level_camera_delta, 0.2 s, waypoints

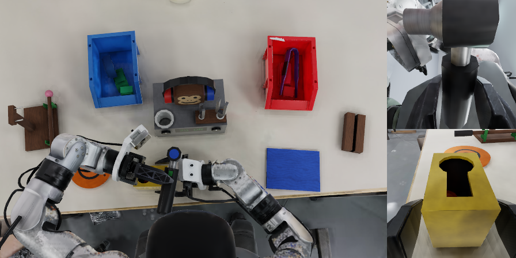R -78 886 119, -96 27 -1, -1 1 100, 62. L -49 752 98, 95 0 -31, -3 -99 -10, 28. Camera 922, 0 97 26, 100 0 0

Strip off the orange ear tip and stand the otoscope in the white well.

R502499501500500499501 L500500500500500500486
